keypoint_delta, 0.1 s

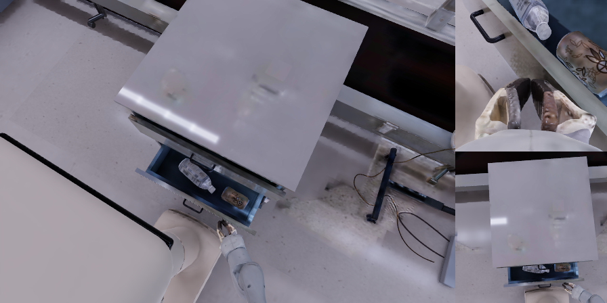R -25 1079 7, -38 58 72, 89 1 46, 0. Camera 657, 0 96 29, 100 0 0

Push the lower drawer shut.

R518499534501500500501500500
